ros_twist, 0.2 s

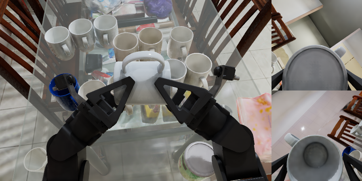R 543 -6 260, 49 81 33, 57 -1 -82, 99. L 542 53 263, 57 -72 40, -57 0 82, 83. Camera 333 31 578, 52 2 -85, 1 -100 -2

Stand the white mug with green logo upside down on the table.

right_twist: {linear: {x: 0.007, y: 0.008, z: 0.008}, angular: {x: 0.02, y: 0.01, z: -0.03}}
right_gripper: {position: 0.099}
left_twist: {linear: {x: 0.000, y: 0.000, z: 0.000}, angular: {x: 0.00, y: 0.00, z: 0.00}}
left_gripper: {position: 0.042}
